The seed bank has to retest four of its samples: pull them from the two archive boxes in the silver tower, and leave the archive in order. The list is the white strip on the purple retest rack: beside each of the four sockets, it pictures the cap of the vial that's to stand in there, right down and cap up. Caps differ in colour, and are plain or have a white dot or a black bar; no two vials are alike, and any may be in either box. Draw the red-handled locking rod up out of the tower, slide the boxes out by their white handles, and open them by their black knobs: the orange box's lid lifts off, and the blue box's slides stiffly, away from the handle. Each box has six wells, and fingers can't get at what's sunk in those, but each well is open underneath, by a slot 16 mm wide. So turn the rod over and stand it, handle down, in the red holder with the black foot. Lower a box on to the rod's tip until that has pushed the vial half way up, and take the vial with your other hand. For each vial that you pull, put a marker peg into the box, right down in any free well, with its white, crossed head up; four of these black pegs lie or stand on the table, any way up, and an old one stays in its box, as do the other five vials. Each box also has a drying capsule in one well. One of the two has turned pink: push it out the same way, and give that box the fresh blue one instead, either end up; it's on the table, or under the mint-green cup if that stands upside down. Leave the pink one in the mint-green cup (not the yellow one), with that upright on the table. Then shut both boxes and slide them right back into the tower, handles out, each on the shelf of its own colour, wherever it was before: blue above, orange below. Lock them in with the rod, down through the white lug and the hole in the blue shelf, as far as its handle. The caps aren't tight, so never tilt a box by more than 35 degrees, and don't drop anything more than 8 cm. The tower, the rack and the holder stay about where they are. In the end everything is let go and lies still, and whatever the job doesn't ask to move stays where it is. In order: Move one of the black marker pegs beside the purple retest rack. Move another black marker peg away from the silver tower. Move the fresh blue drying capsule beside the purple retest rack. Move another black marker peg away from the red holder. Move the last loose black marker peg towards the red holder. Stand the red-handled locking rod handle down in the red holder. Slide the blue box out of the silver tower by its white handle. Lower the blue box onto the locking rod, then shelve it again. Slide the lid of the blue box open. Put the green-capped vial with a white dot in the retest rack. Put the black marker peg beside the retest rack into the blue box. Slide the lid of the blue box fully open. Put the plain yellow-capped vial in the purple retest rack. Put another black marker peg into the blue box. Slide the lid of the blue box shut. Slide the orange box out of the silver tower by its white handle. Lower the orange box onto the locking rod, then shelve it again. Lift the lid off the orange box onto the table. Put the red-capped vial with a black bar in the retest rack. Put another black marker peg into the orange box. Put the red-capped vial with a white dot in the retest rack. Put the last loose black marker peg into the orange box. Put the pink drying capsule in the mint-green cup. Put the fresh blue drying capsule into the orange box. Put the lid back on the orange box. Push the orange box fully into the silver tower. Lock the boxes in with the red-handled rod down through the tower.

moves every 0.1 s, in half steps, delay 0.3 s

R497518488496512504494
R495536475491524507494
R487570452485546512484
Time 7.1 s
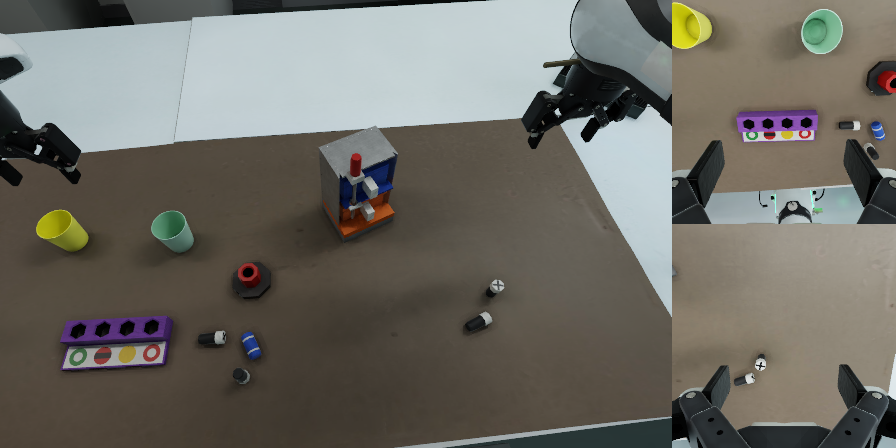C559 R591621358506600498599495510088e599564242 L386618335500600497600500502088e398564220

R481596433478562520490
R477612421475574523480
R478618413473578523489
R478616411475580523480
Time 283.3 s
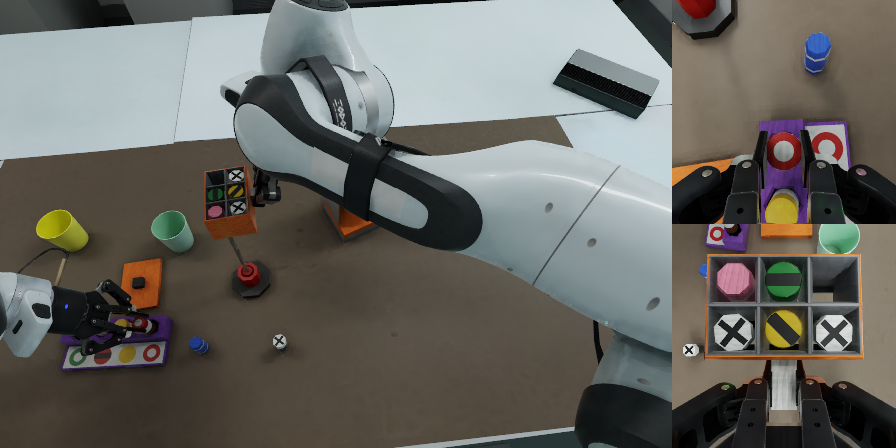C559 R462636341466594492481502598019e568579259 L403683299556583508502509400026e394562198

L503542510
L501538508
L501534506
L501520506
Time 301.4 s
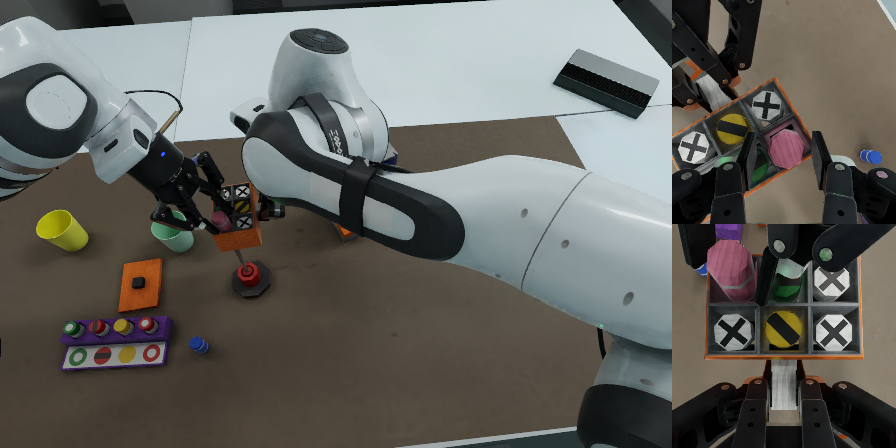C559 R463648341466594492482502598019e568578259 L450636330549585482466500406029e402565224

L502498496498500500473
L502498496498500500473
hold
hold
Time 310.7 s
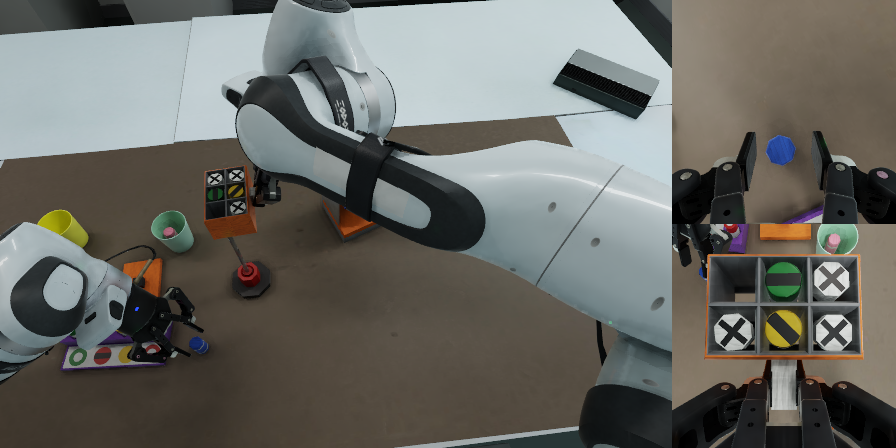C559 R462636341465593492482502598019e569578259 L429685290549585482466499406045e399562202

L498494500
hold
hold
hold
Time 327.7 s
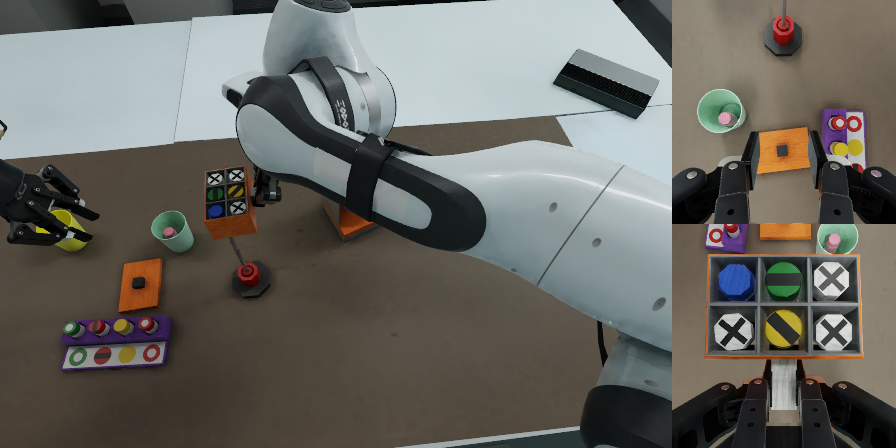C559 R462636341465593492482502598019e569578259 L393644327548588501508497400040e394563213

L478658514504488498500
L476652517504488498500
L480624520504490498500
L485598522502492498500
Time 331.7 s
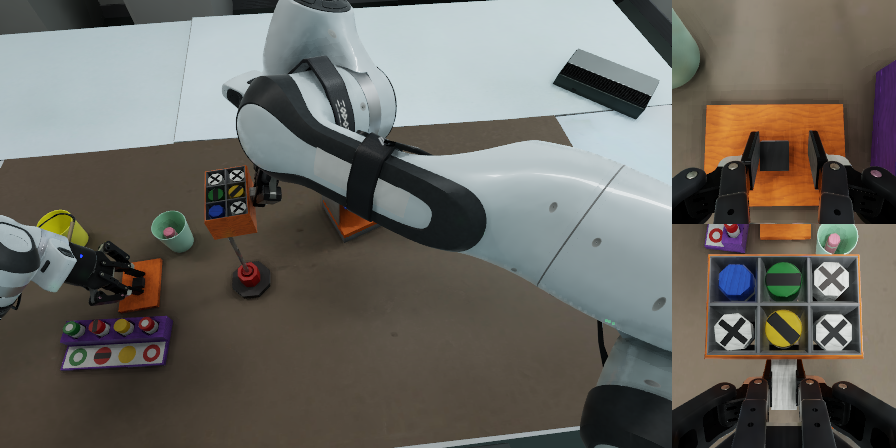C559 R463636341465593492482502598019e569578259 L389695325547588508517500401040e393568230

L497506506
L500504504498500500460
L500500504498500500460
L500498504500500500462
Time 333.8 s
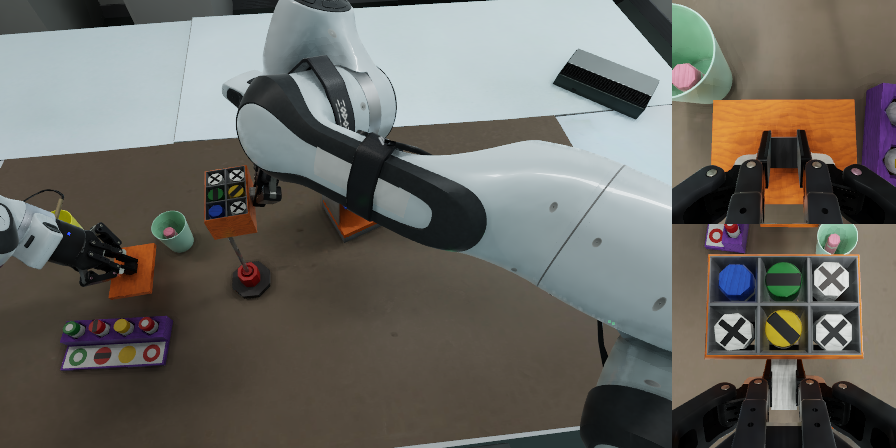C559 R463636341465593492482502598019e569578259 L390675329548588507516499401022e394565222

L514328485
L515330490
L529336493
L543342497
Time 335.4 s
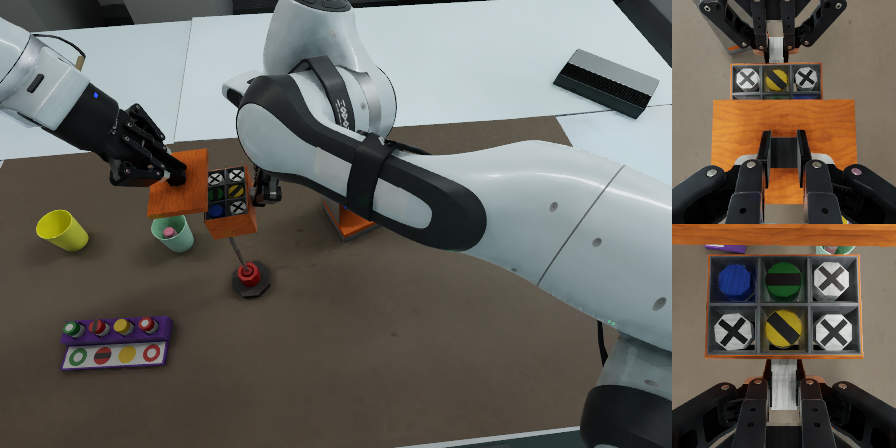C559 R463636341465593492482502598019e569578259 L446612335547588506516499401022e401563212

L504530515
L495518509
L494508503
L494504501
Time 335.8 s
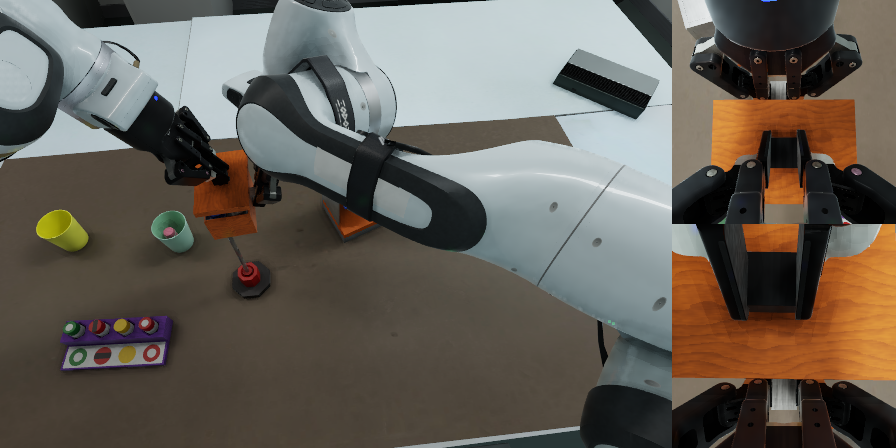C559 R463636341465593492482502598019e569578259 L455616338547588506516498401022e403563216

L494502499
L494502499
L494504497
L494502495
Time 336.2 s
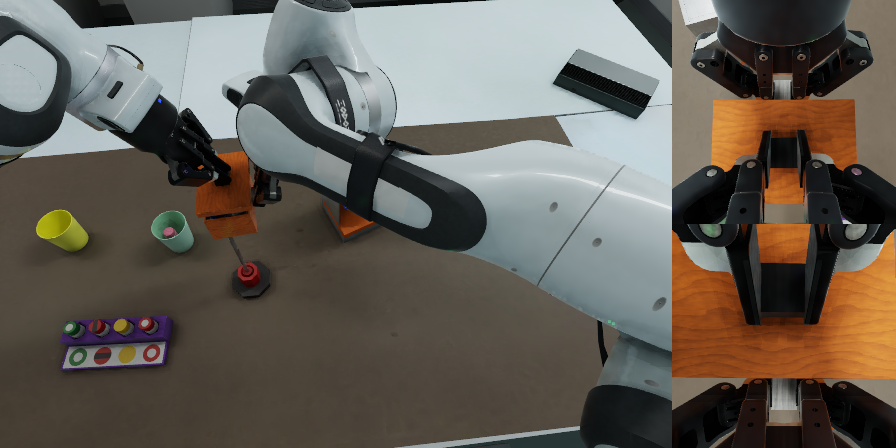C559 R463636341465593492482502598019e569578259 L455617339547588506517498401022e403564217

L497500494
L497498492
L497496492
L497496494
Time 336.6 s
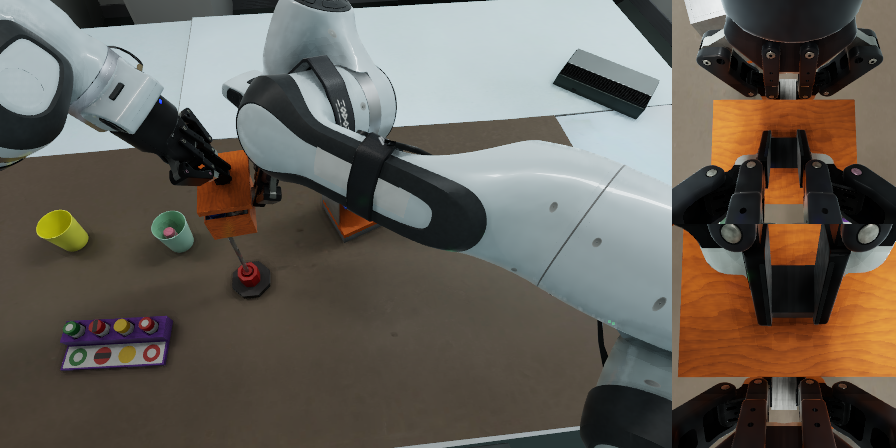C559 R463636341465593492482502598019e569578259 L454618340547588507518499402022e403563216

L498498496
hold
hold
L500502504
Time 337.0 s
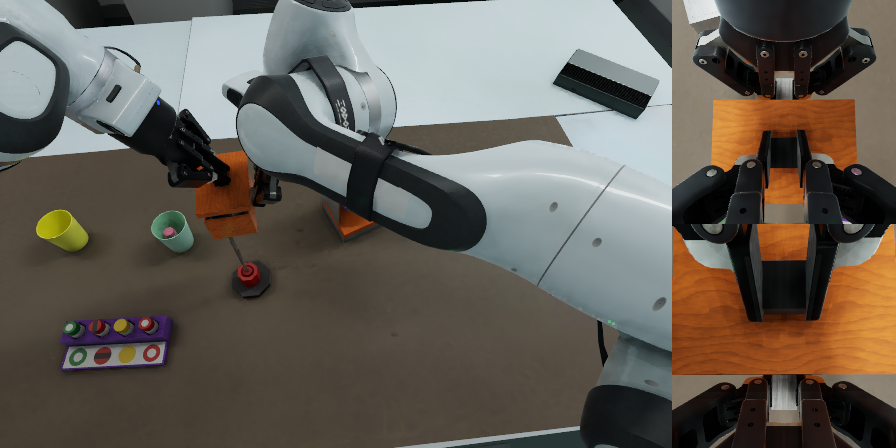C559 R463636341465593492482502598019e569578259 L454617339547588508518499402022e403563215

L500502504
hold
hold
hold
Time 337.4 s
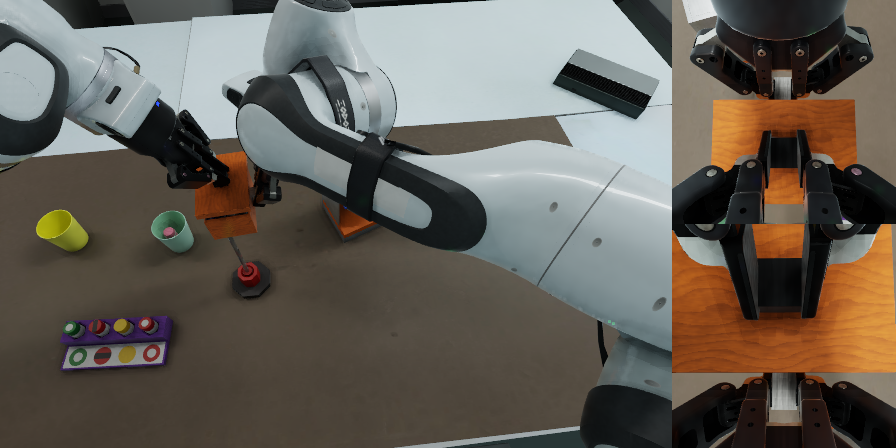C559 R463636341465593492482502598019e569578259 L454617338547588508518500402022e402563215

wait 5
L500506502500500496490
L500512500502502496490
L500514500
L502514498
L504510496
L504508496
L504504496
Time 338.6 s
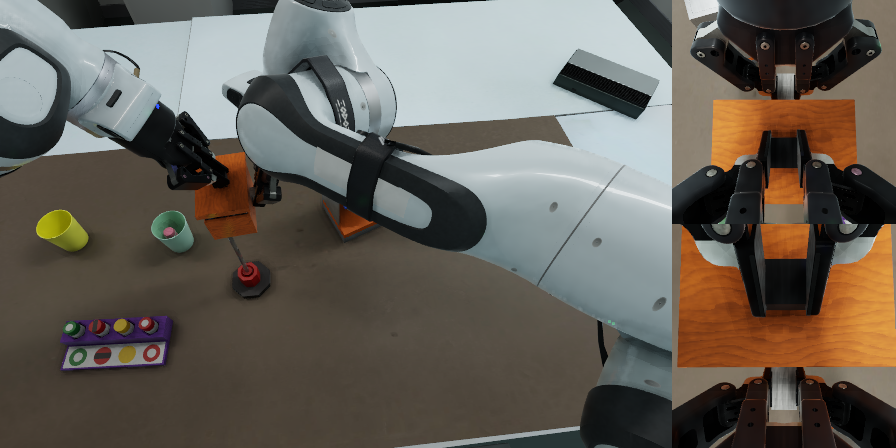C559 R463636341465593492482502598019e569578259 L453619339546588509518500402022e402563215

L504502496
L505500494
L507498495
L507496495
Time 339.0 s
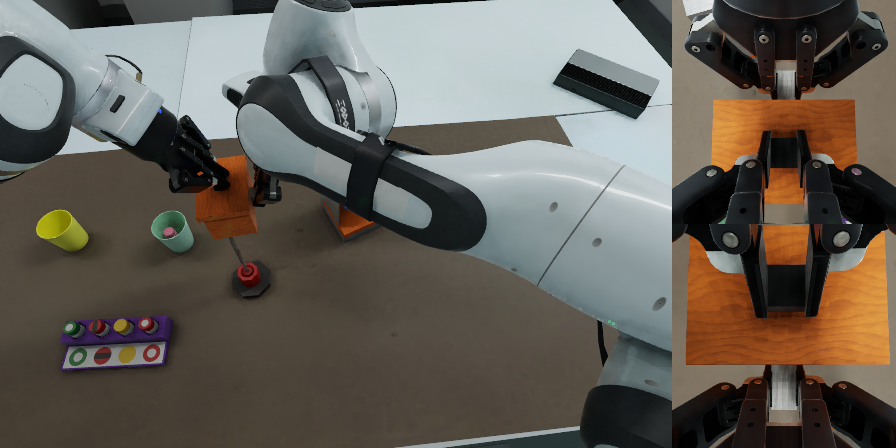C559 R463636341465593492482502598019e569578259 L453621339546588509518500402022e402563215

L504496496
L502496496
L500496496
L500496496
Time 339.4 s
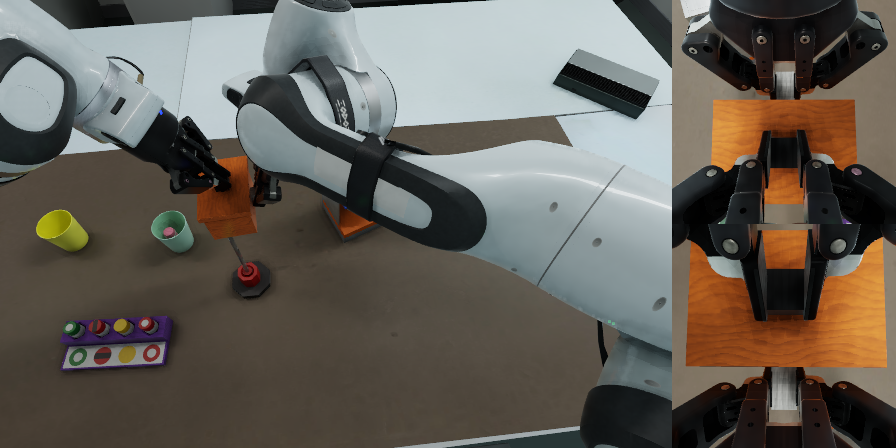C559 R463636341465593492482502598019e569578259 L454621339547588508517500401022e402563215

L498498496
L498498496
L498498496
hold
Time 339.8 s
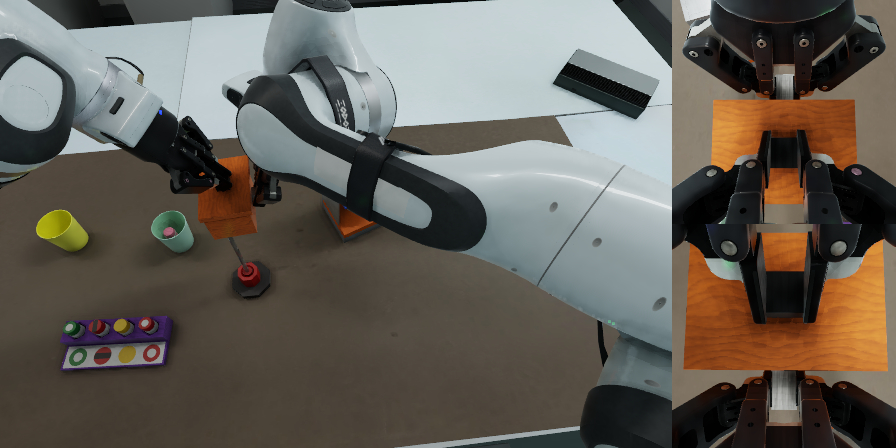C559 R463636341465593492482502598019e569578259 L454620339548587508517500401022e402563214

hold
hold
hold
hold
L500504502
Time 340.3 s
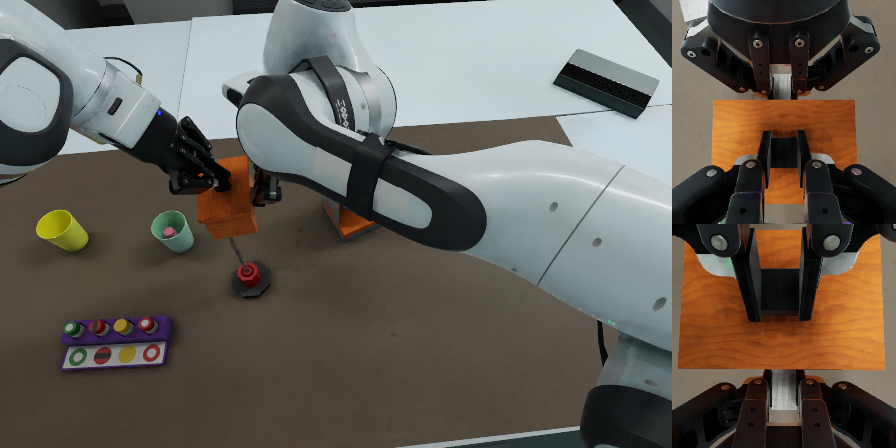C559 R463636341465593492482502598019e569578259 L454620338548587508517500401022e402563214

L500504502
L500508502
L500508502
L498508502
L496508502
L498506498
L502504496
L506504501
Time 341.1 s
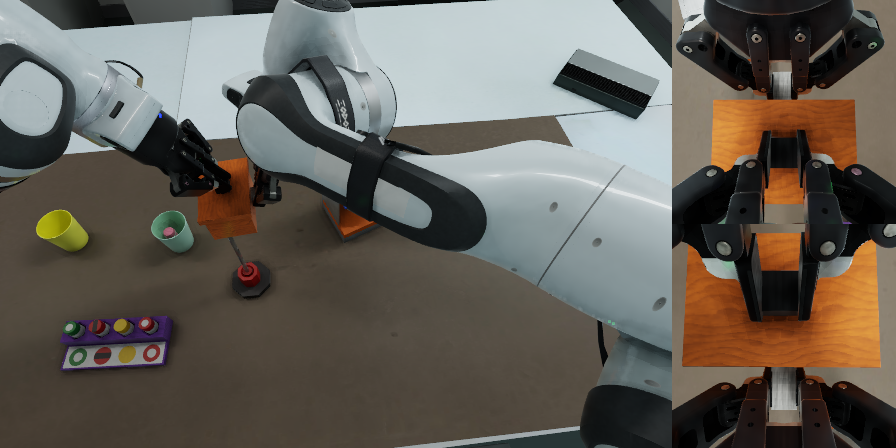C559 R463636341465593492482502598019e569578259 L454622338548587508517500401022e402563214

L508502503
L504504504
L501504506
L502504504
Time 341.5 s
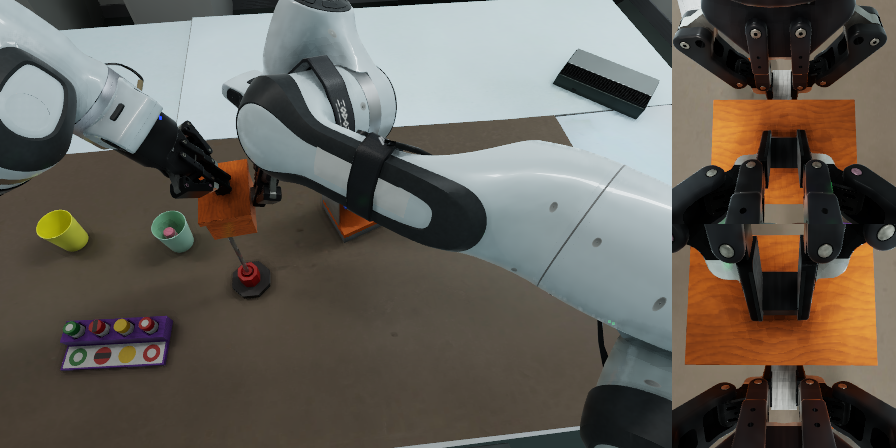C559 R463636341465593492482502598019e569578259 L454622338548587509517500401022e402563214

L502506502
L504508502
L504508502
L504508502
L504506502
L504504502
L502504502
L502504502
L502504502
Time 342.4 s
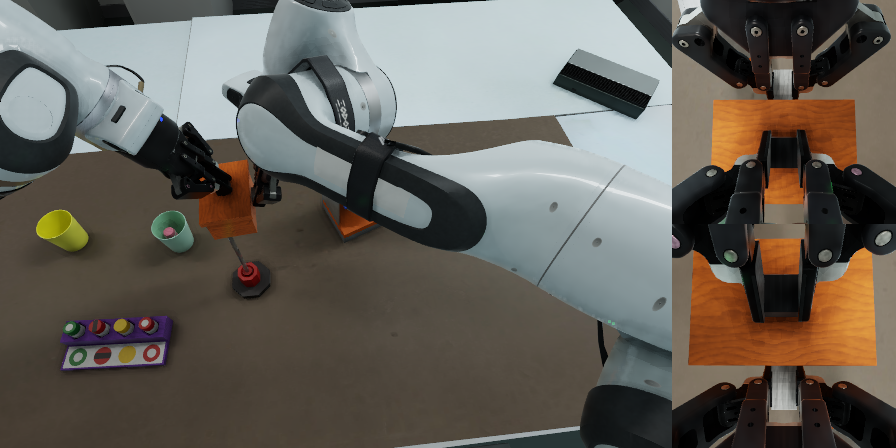C559 R463636341465593492482502598019e569578259 L454623338548587509517501401022e402563214

L502502502
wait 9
L500502502498500500520
L500500502498500500520
L500498502500500500520
L498496502500498500512
L498494502
L498494502
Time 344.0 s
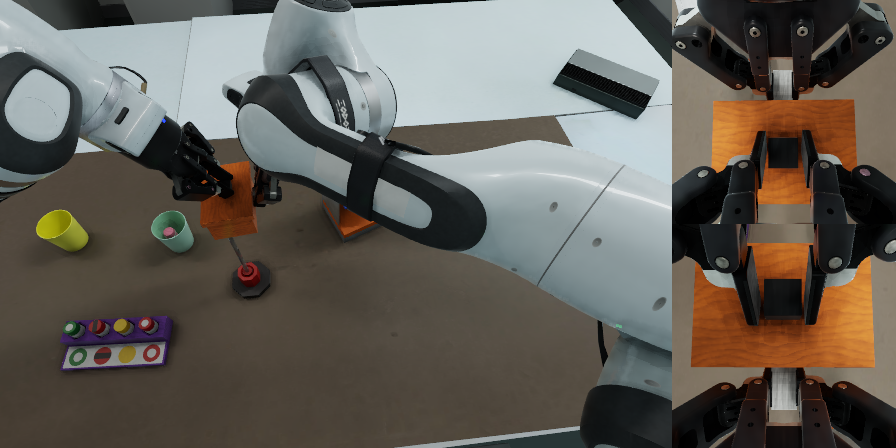C559 R463636341465593492482502598019e569578259 L454624338548587508517500401042e402563214

L496476502
L494456501
L470446495
L445444488
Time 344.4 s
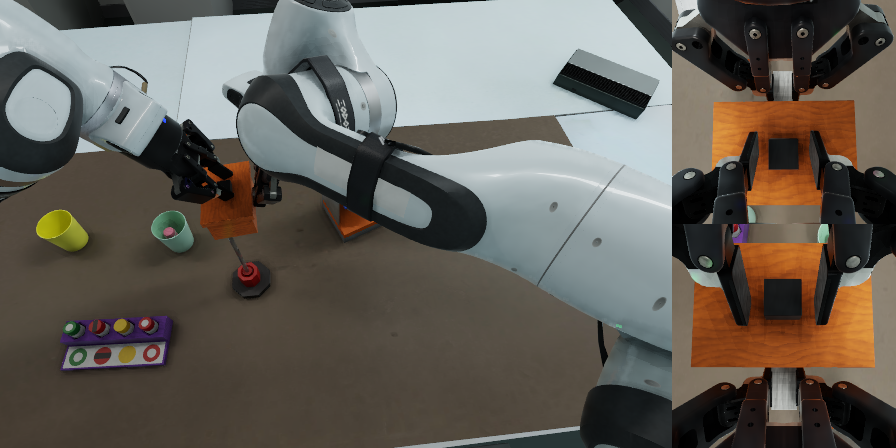C559 R463636341465593492482502598019e569578259 L454623339548587509517501401042e402563214

L400454479
L365460469
R517494490500506500490 L340464458
R537488478500512500490 L332466451
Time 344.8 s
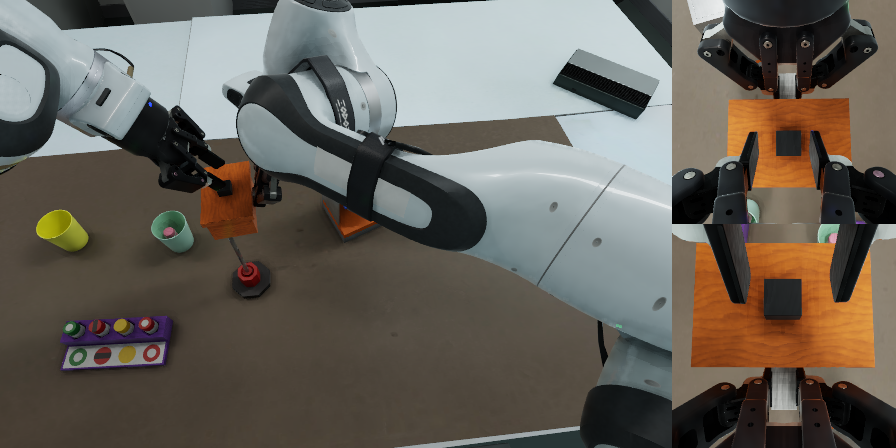C559 R463636341465593492482502598019e569578259 L449616339549587509518500402042e401563213

R577478458500526500490 L335466449
R614472438500540500490 L341468450
R646470424500552500490 L348470453
R667472416500560502490 L352470455
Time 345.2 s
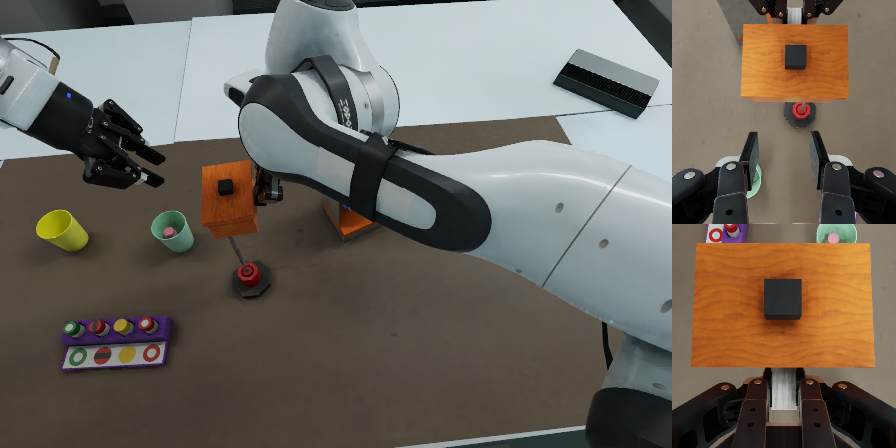C559 R465635341465593493485501599019e572575255 L424611336548587509519500402042e398562211

R678484420500566502490 L382476460
R683496428500570500490 L409480468
R680512442500572500490 L450488478
R674522457502574498490 L479494486
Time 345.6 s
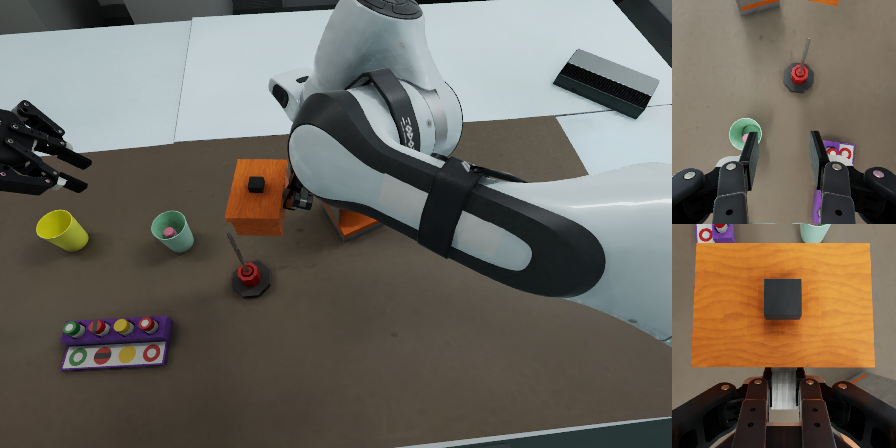C559 R483628333463593503511502599019e586566240 L401607331549587509519500402042e396562209

R662534472504574496490 L495498491
R653540481505574494490 L497500492
R640562492507572495490 L497500494
R627580500507570495490 L498500496
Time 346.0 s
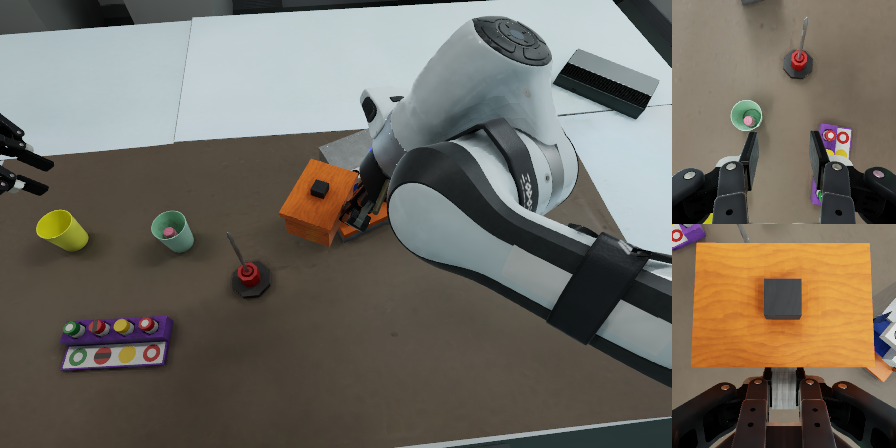C559 R507628327465593513546504589019e600561222 L395605329549587510519500402042e395562209

R600612509507560495490
R575638515507552495490
R546654521507540495490
R525660525505530494490
